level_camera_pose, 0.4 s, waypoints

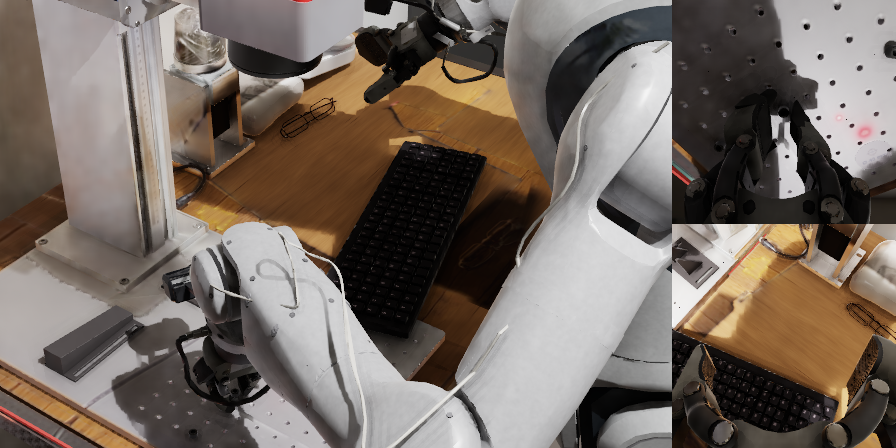R 34 733 1303, -82 57 -3, -5 -2 100, 121. L -118 887 851, -15 94 30, 90 0 44, 11. Camera 921, 0 61 80, 100 0 0
R509683576418557497495498600121 L471722463485594530590500544011

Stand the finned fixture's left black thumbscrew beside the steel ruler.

L471719463485594530590500544000
